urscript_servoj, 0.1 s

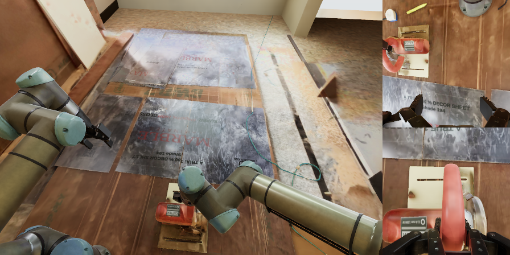R joints 139 -90 117 -123 -97 -129, 235 28 162, 17 0 -98, -2 -100 0, 34. L joints 78 -113 105 -86 -108 -12, 339 381 362, 0 -30 -95, 0 95 -30, 86. Camera -79 13 974, 67 5 -75, 9 -100 2
servoj([2.4304, -1.5766, 2.0345, -2.1522, -1.7006, -2.2569]) # right
rq_move(155) # right
servoj([1.3633, -1.9797, 1.8349, -1.5015, -1.8847, -0.2084]) # left
rq_move(3) # left

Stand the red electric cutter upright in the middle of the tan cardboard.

servoj([2.4304, -1.5766, 2.0359, -2.1544, -1.7006, -2.2569]) # right
rq_move(255) # right
rq_move(5) # left
